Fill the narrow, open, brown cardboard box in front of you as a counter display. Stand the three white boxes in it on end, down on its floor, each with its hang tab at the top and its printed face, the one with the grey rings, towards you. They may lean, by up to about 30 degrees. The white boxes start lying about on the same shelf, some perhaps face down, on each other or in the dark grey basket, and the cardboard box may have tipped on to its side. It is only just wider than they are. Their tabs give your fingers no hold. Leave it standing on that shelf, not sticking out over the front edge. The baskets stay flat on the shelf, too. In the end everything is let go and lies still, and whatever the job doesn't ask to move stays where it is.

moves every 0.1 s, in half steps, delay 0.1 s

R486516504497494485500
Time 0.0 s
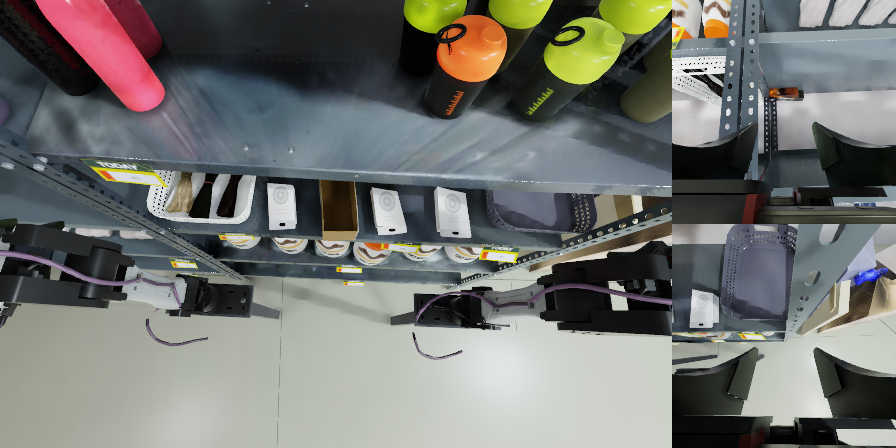C572 R646658286506555583600498494087 L349656300499588547400495506087

R473534508492488468500
R451540514490484460500
R444528520490482451500
R444522524491482450500
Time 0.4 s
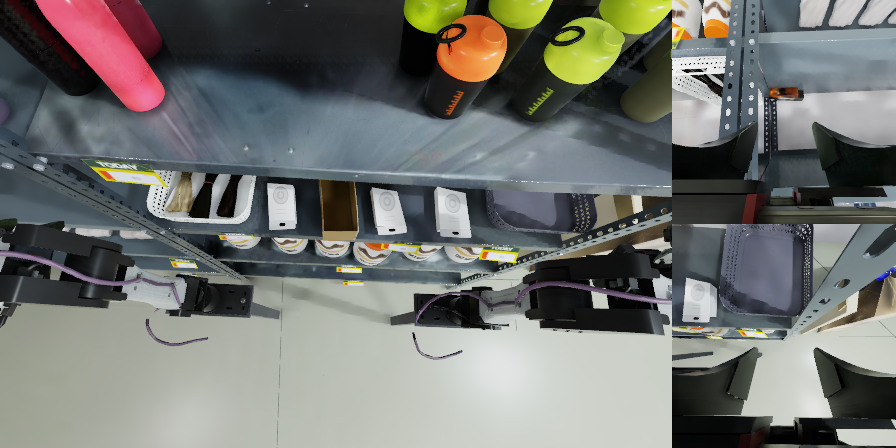C572 R636667288507558581599487501087 L349656300499588547400495506087

R464516517494486460500
R463514518494488465500
R457514524495488468500
R440518531494486469500
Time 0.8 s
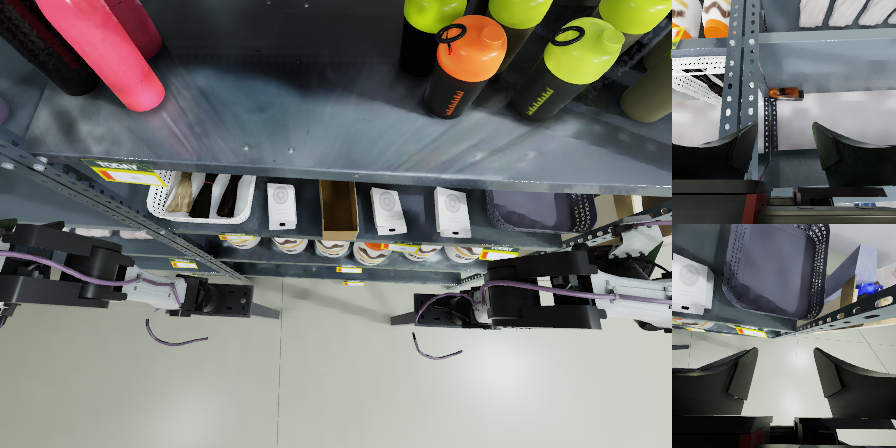C572 R628671291509559580597475507087 L349656300499588547400495506087

R435508535494486469500
R437504536496486470500
R442502535496488473500
R443500533497486471500
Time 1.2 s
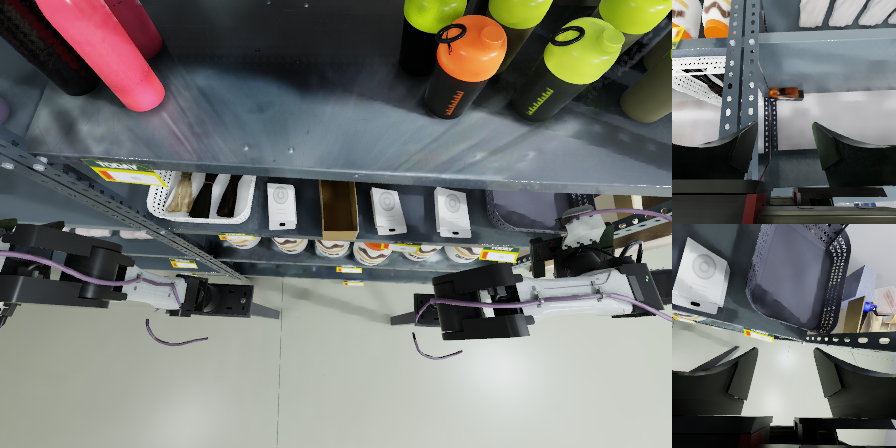C572 R614674297508560580591462519087 L349656300499588547400495506087

R442498532498484470500
R457496524500488475500
R457494524502486471500
R454494525502482467500
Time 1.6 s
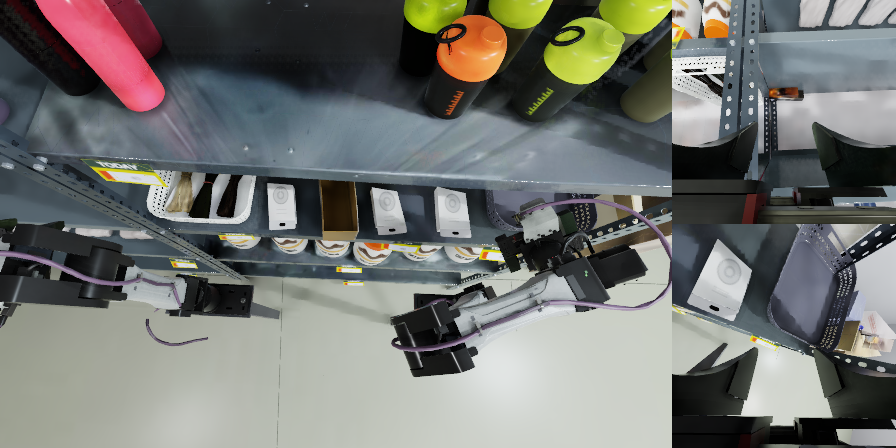C572 R604675302507559580581450530087 L349656300499588547400495506087

R444496527504474463500
R448490524508472461500
R461486522511474463500
R463488523511474463500
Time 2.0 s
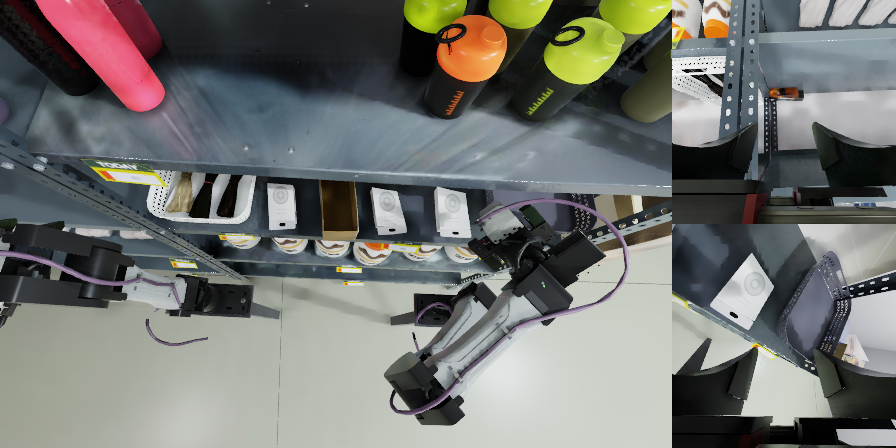C572 R590677306496559581561437548087 L349656300499588547400495506087

R467484523514472462500
R467480523516472463500
R473476524517474464500
R471472525520470463500
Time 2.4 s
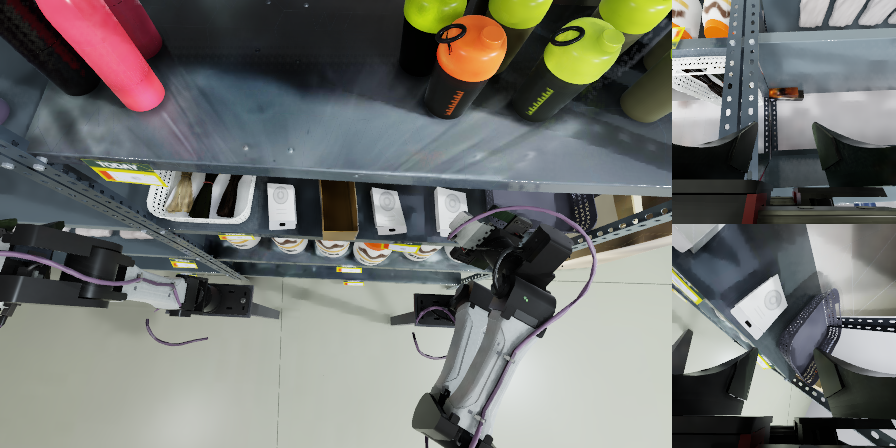C572 R581678308487559580541430558087 L349656300499588547400495506087

R471468528522470464500
R471466528524470465500
R466462529525468466500
R463460530525468466500
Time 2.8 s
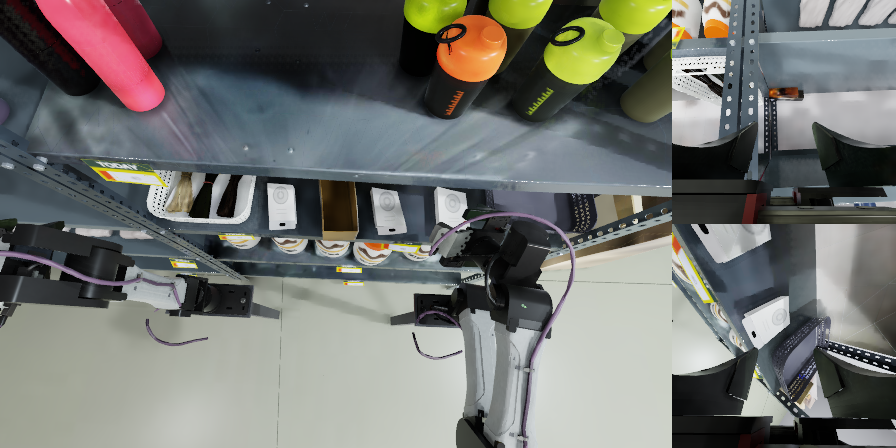C572 R572678310476559577517425564087 L349656300499588547400495506087

R460456531526468469500
R459454533525468470500
R455452532522470471500
R450448534522468471500
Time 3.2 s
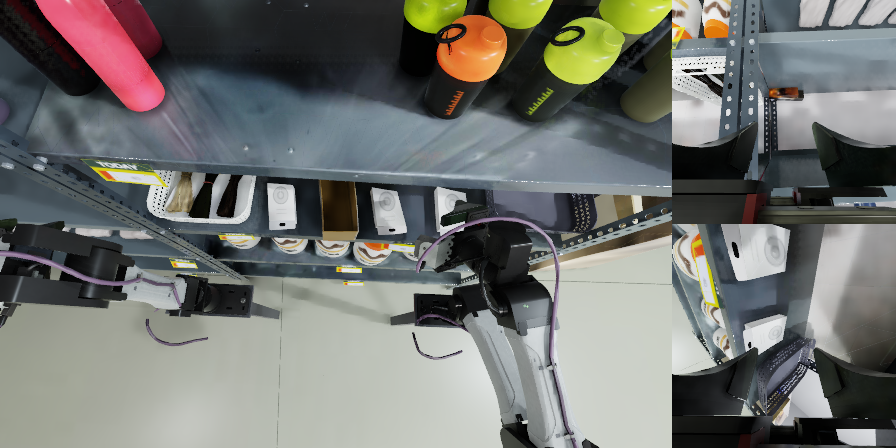C572 R563678311466562571490423563087 L349656300499588547400495506087

R442436532526468473500
R440424536529470477500
R429418534530470478500
R423420533529470480500
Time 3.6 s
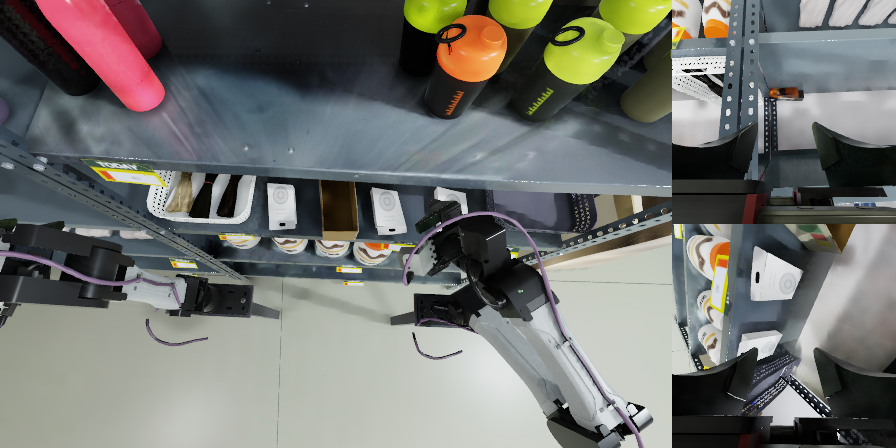C572 R551676311460568561463427557087 L349656300499588547400495506087

R447428530527482488500
R447428530526486489500
R438428530526484489500
R434430525523482492500
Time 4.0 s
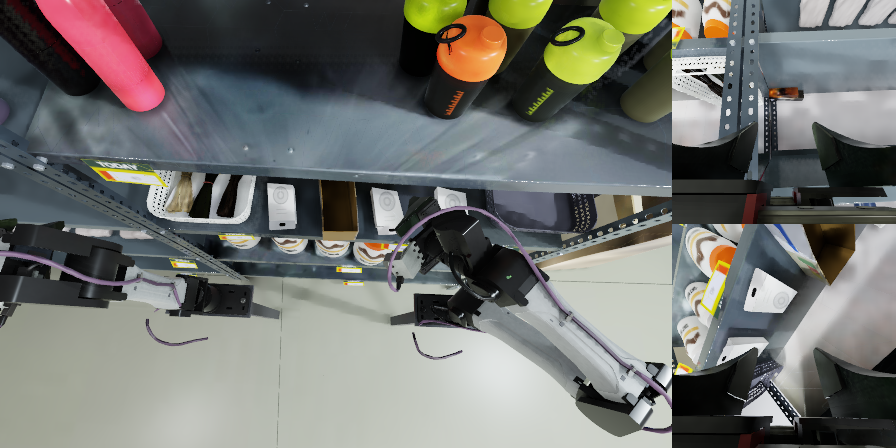C572 R542673312459572556445431548087 L349656300499588547400495506087

R427434526523482492500
R423434524521482491500
R417434523521480491500
R412442523518480487500
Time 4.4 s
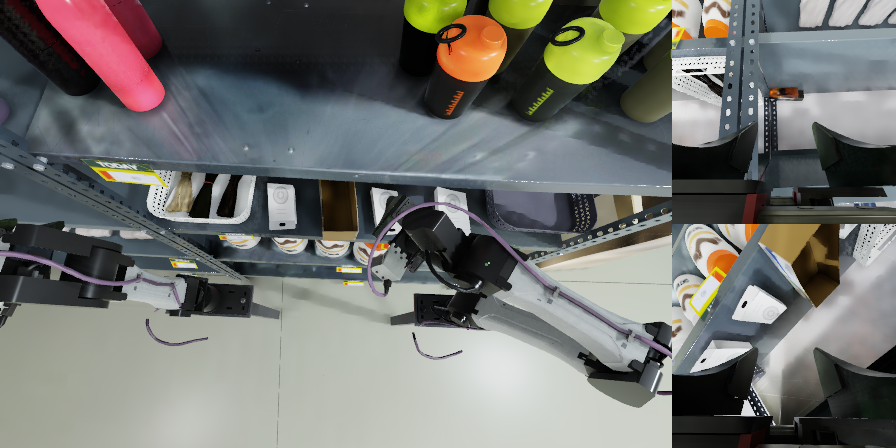C572 R530671313460576551431439539087 L349656300499588547400495506087

R412452520515480481500
R430452516517484486500
R432456516515486485500
R432462516514486483500
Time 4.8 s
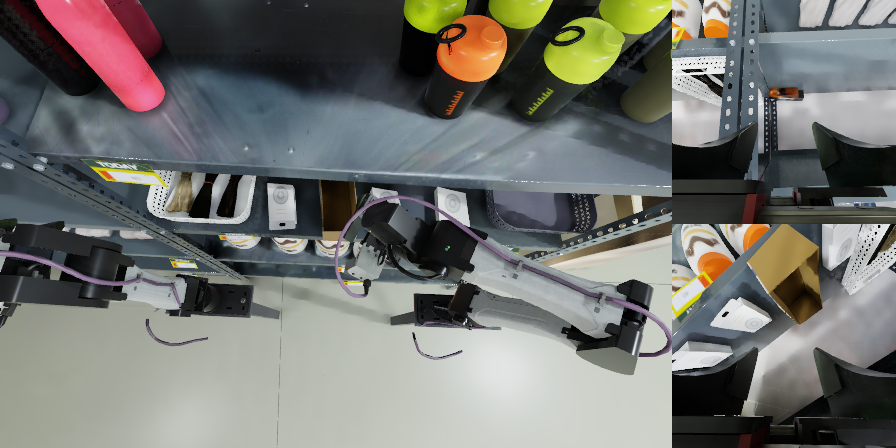C572 R518670314464580548421447530087 L349656300499588547400495506087

R421464516512484482500
R417470514513482480500
R420474513514482478500
R425474512515482481500
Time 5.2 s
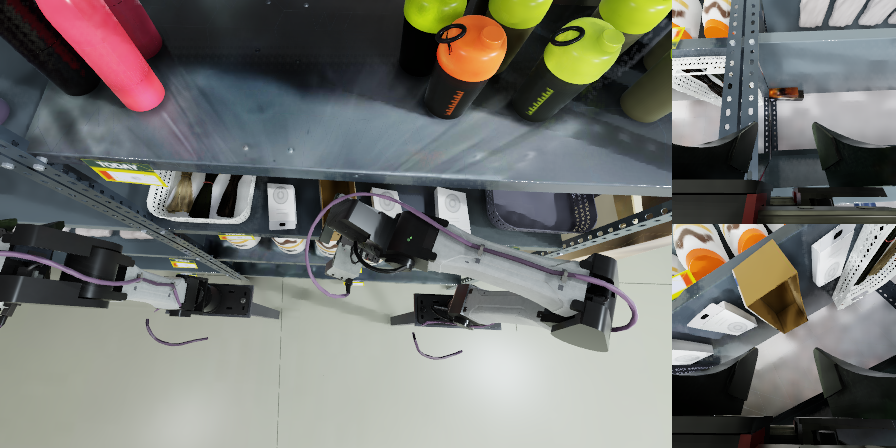C572 R504669315469584545412456520087 L349656300499588547400495506087

R424480513515484481500
R423484513514482478500
R422488514513484480500
R422496514513484480500
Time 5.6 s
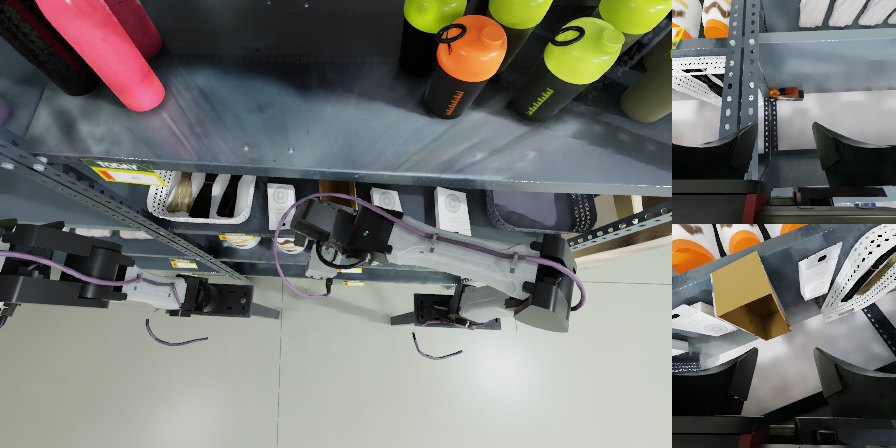C572 R490670316473586544407466510087 L349656300499588547400495506087

R426504514513484480500
R426508514513484480500
R432522516511484479500
R438530518511484479500
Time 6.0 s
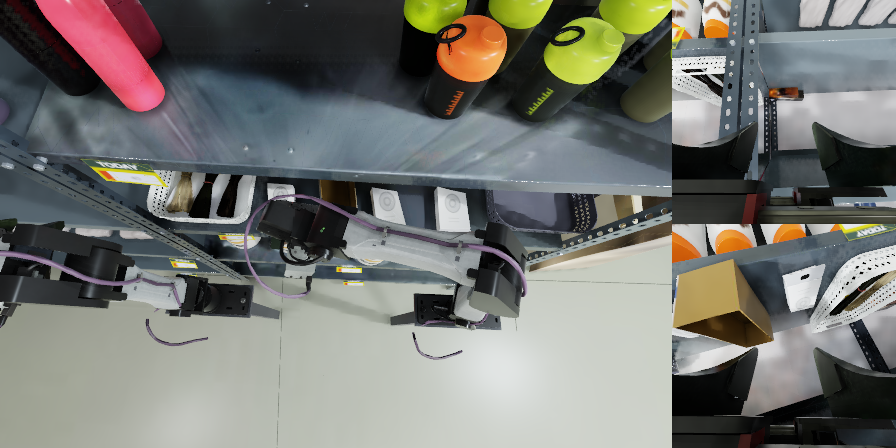C572 R478675317478587543403475501087 L349656300499588547400495506087

R442540519510484478500
R457524516509488484500
R459526516508490489500
R461524517509492491500
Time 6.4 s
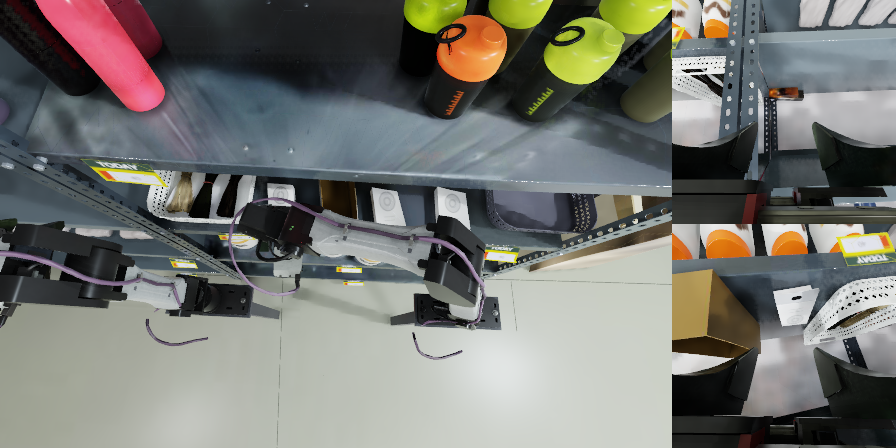C572 R471684319483589542401484495087 L349656300499588547400495506087

R457528520510494494500
R460528519510494494500
R468512517511496497500
R468502517511496501500
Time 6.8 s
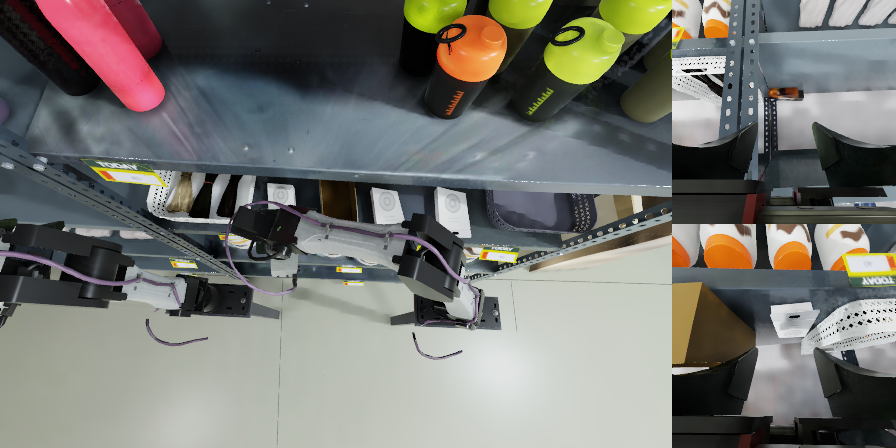C572 R467692320488591541401491492087 L349656300499588547400495506087

R470498518511498501500
R473500517511498501500
R475504516509498500500
R480502516509498500500
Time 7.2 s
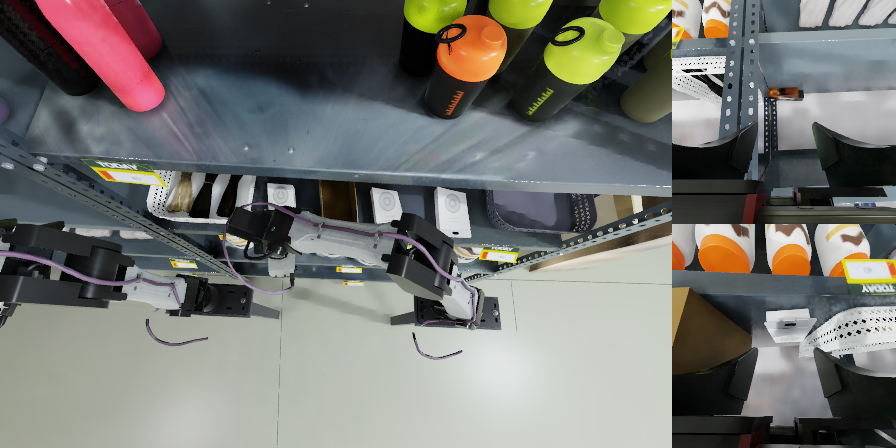C572 R466695321489591541401492491087 L349656300499588547400495506087

R478500515509498500500
R477500517511500501500
R479498518511500501500
R482494516511500501500
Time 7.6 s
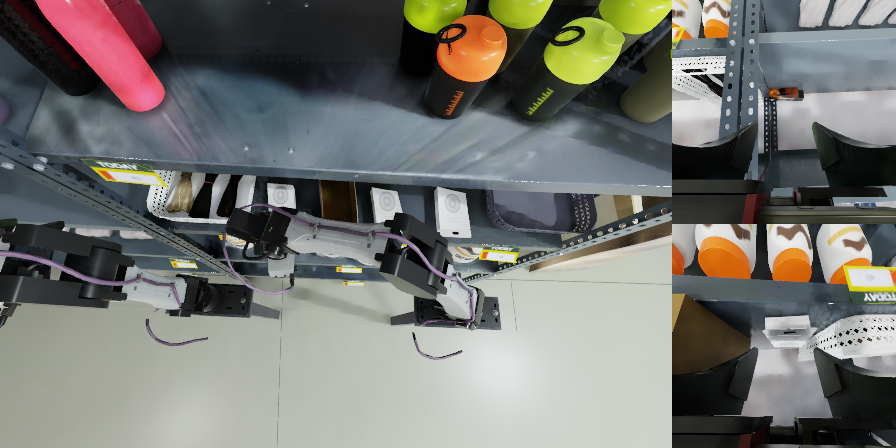C572 R465697321490591540401494491087 L349656300499588547400495506087

R482488516510500503500
R482484516510500503500
R482484516510500503500
R485486515510500503500
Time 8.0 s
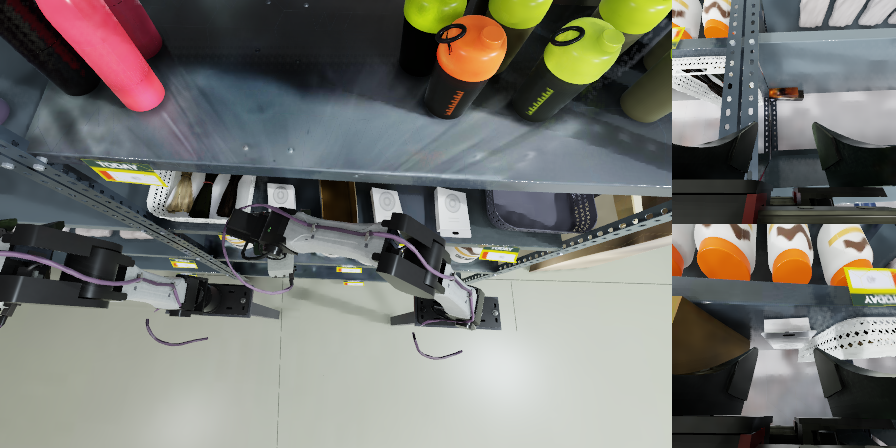C572 R464697322490591540401493491087 L349656300499588547400495506087

R488488514510500503500
R488488514510500503500
R488488514510500503500
R489488512510500503500
R489488512508500502500
R490490510508500502500
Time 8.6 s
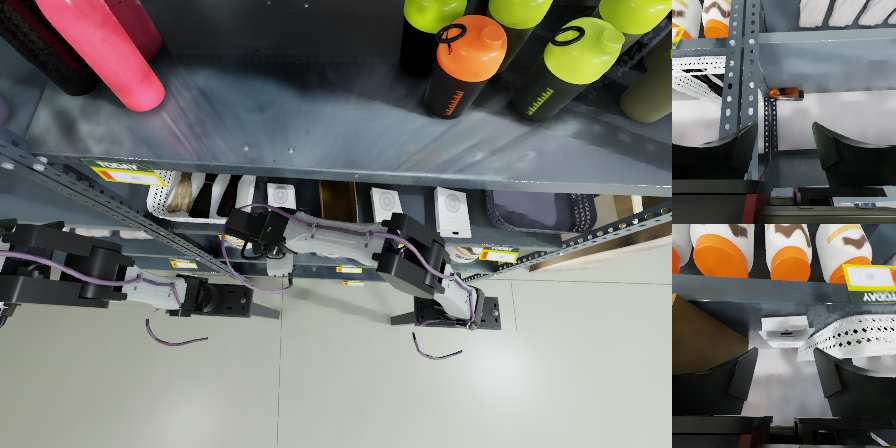C572 R464697322490590541401493491087 L349656300499588547400495506087

R490490510506500501500
R491492509506500501500
R491492509506500501500
R491492509506500501500
R493492510506500501500
R493492510506500501500
R491492509506500501500
R493492510506500501500
R493492510506500501500
R493492510506500501500
R493492510506500501500
R493492510506500501500
R491492509506500501500
R492494507
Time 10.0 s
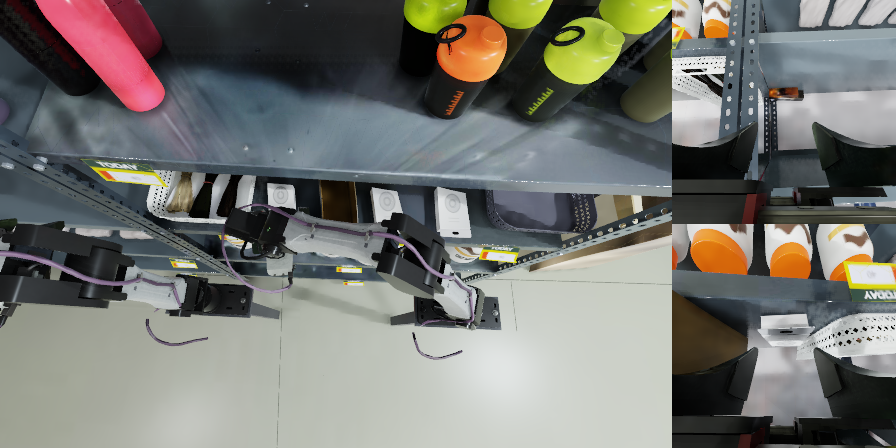C572 R464696323490590543401493490087 L349656300499588547400495506087

R494496503
hold
hold
hold
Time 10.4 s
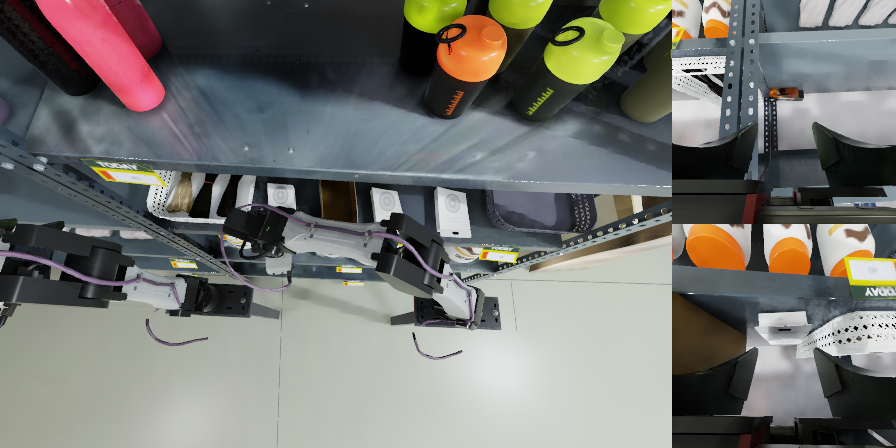C572 R463696323490589544401493490087 L349656300499588547400495506087

R499518502500498496500
R503538504498494487500
R504550502496496486500
R506550501496498486500
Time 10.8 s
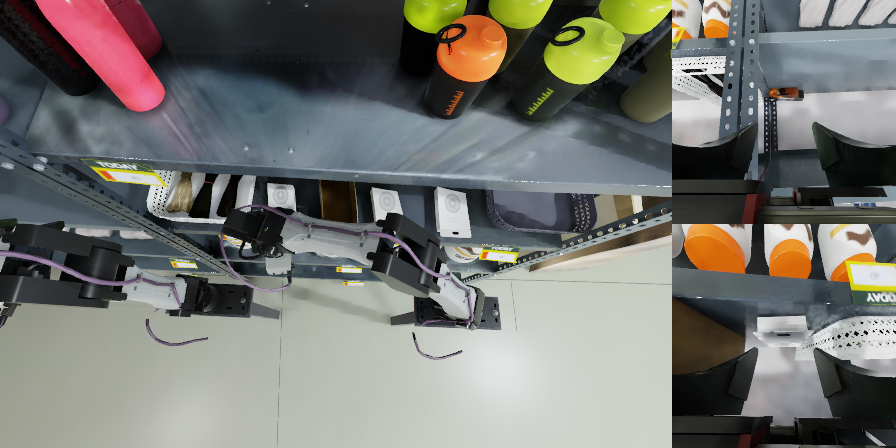C572 R463700324492590543401497488087 L349656300499588547400495506087

R504540500497498489500
R504530502498500492500
R504516502
R506508501
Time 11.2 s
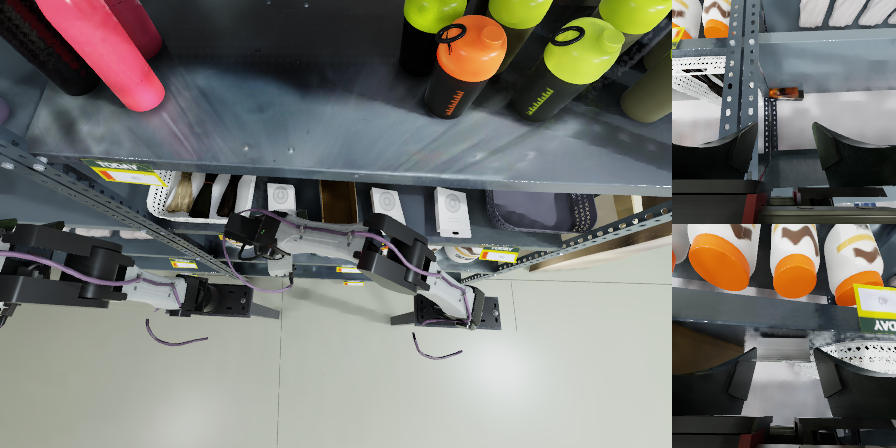C572 R463706323496591542401501488087 L349656300499588547400495506087

R509502500499500497460
R512502500497500496460
R517480498498502495460
R520456497497504494460
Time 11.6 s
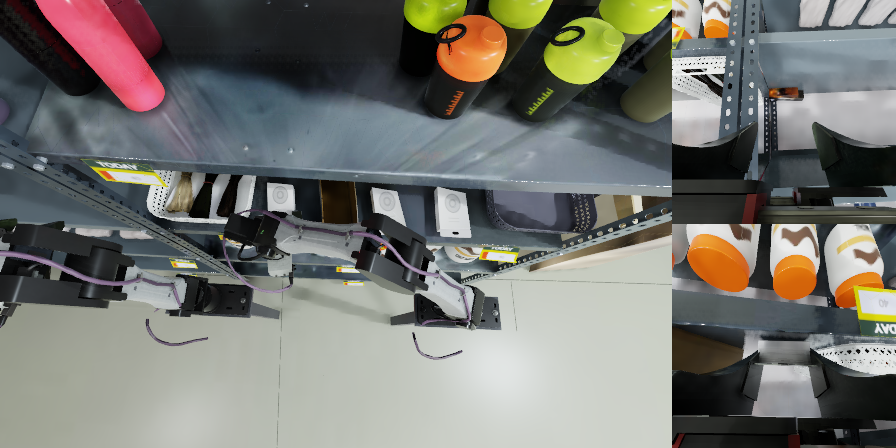C572 R463706324496591542401501487064 L349656300499588547400495506087

R512428502503512506460
R504406509509522521460
R501410510514528533490
R492402511517530544490
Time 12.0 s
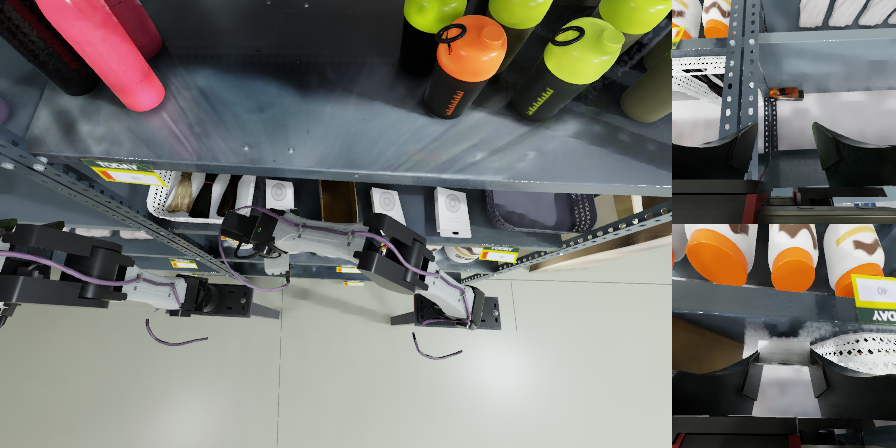C572 R462702325496590544400499493064 L349656300499588547400495506087

R484396509520532554490
R484402505520532559490
R486412501520534559490
R487416502521536562490
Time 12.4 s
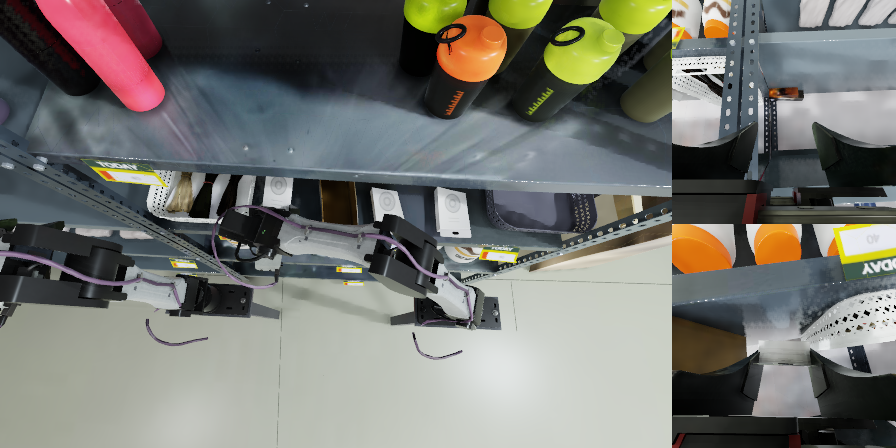C572 R460694326484583553402479505064 L349656300499588547400495506087

R486416504520536563490
R487412502521536566490
R486408504520536568490
R487406502519536570490
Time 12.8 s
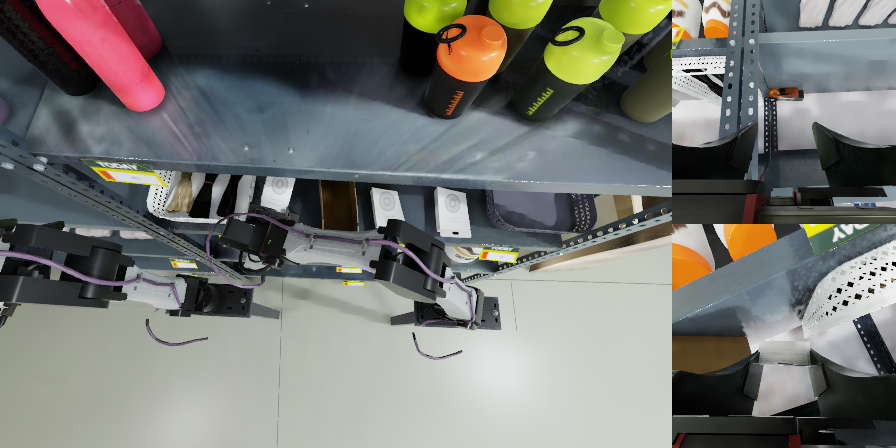C572 R458690325475573564412455517064 L349656300499588547400495506087

R490406501519536570490
R493408501519536570490
R496408500518536571490
R498408499516534570490
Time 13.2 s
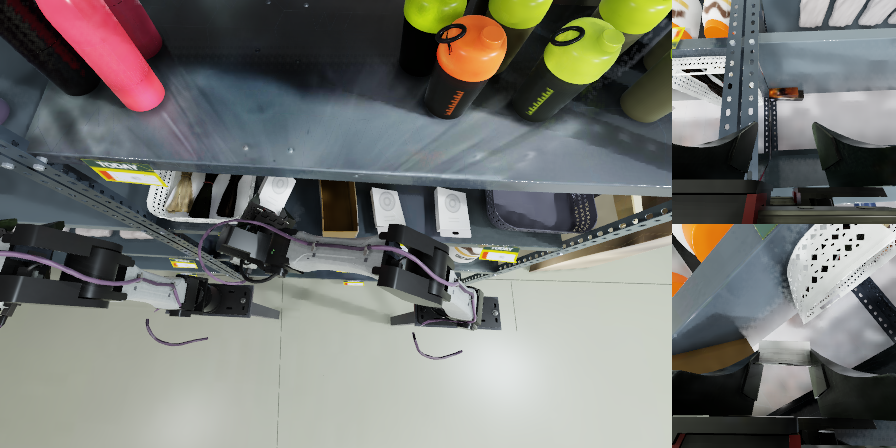C572 R456686325470562572426437523064 L349656300499588547400495506087

R501408498516532570490
R504406497515532572490
R505406496515532572490
R507406495514532574490
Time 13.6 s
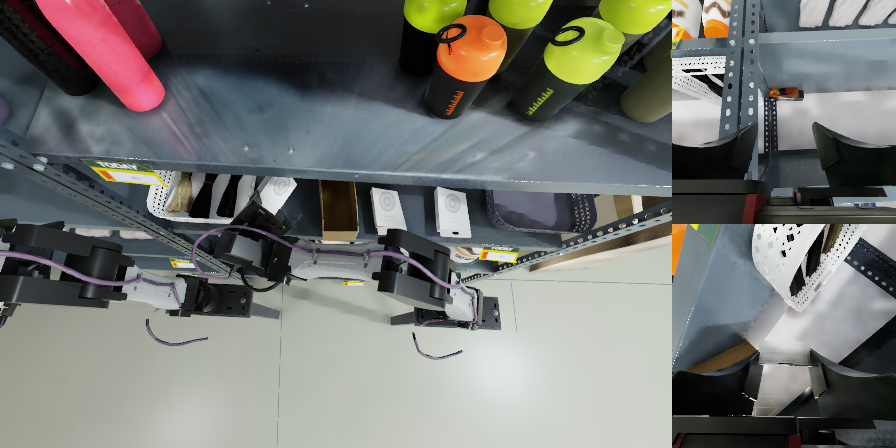C572 R455682325467549581446420527064 L349656300499588547400495506087

R510406494514530574490
R515408494513530573490
R517408493512528575490
R518408492511528576490
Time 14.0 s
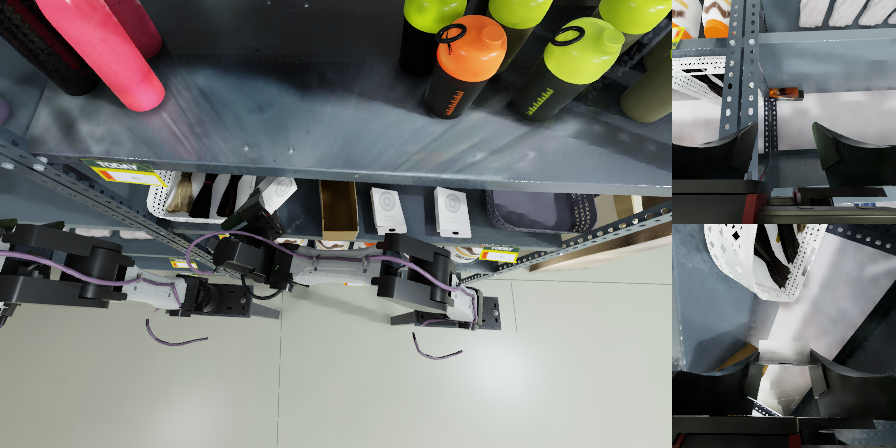C572 R455677324467536587470408527064 L349656300499588547400495506087

R523410492511526576490
R524410490511526576490
R528412490508524577490
R530412491507524579490
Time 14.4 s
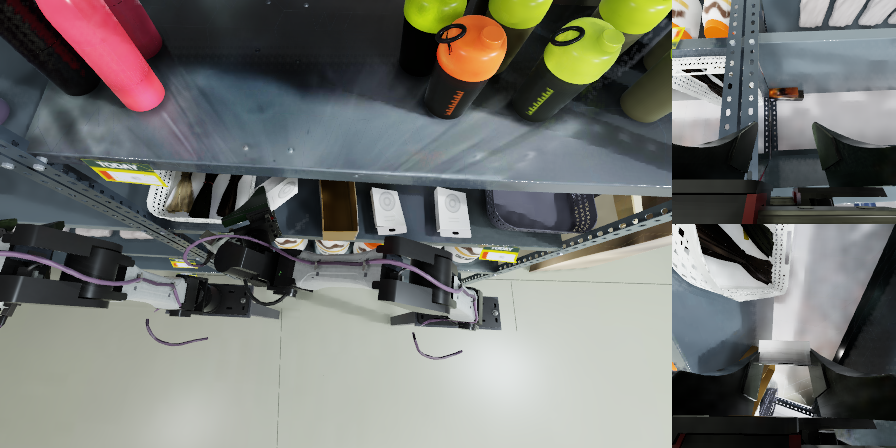C572 R457673324470523592497403524064 L349656300499588547400495506087

R534414491507522579490
R535416490507520579490
R540420490504518580490
R541422488504518580490
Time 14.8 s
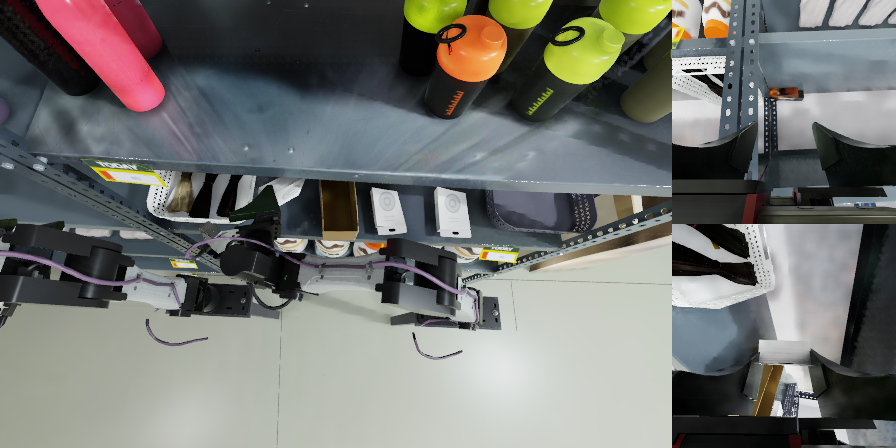C572 R460668323474513596524405519064 L349656300499588547400495506087

R545422488503516582490
R547424489503514582490
R550428488503512582490
R551428489503512582490
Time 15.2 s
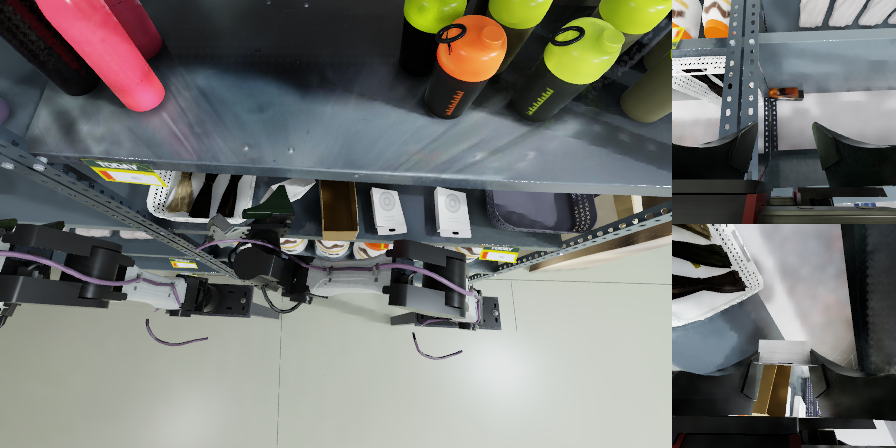C572 R466664322480504598551415514063 L349656300499588547400495506087

R554432488502510581490
R556434489502508581490
R558436490501506582490
R558438490501504582490
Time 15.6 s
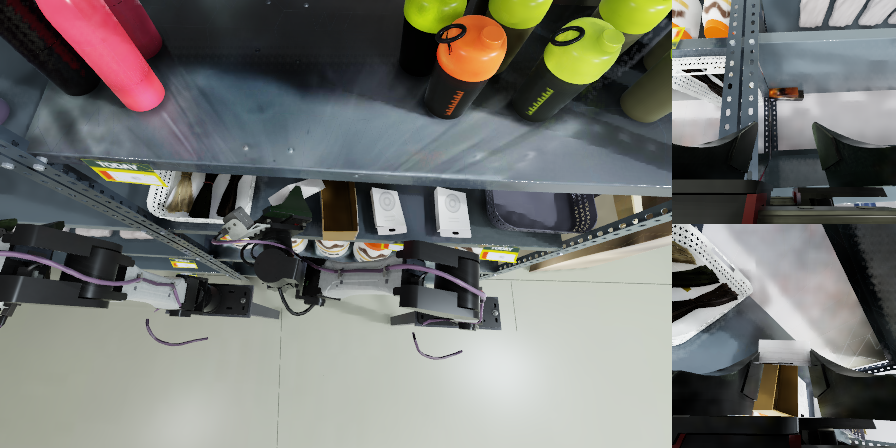C572 R473661321486499599573432510063 L349656300499588547400495506087

R561444492502502581490
R565446494502502581490
R565450497502500581490
R567450498502500581490
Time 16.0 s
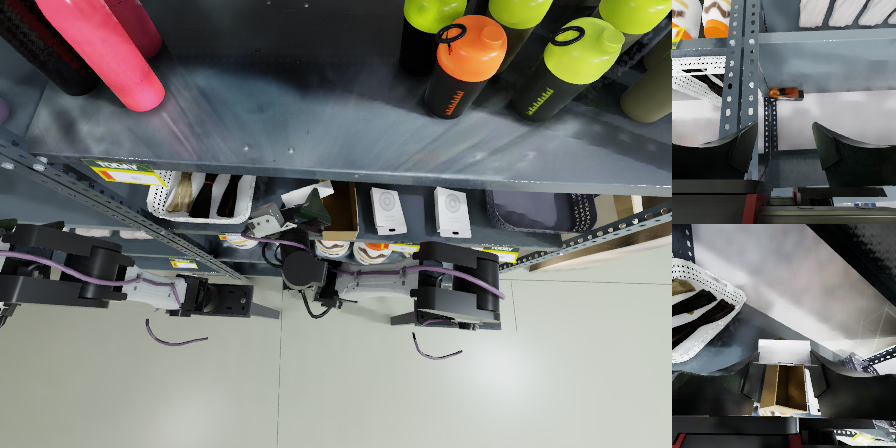C572 R481659320490495599589456507063 L349656300499588547400495506087

R567454498502498581490
R568456501502498581490
R569466503504498573490
R563472505504498564490
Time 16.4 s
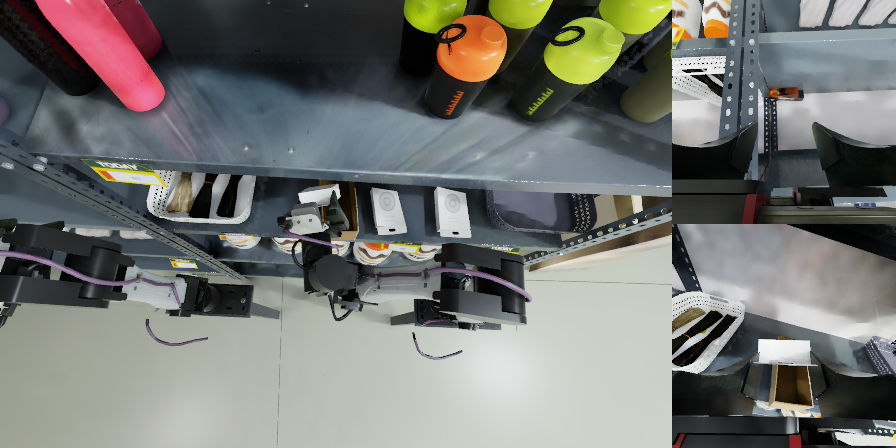C572 R491657320493493600598483506063 L349656300499588547400495506087

R553478504503498554490
R541480504503496545490
R534480505504496539490
R529482505503496531490
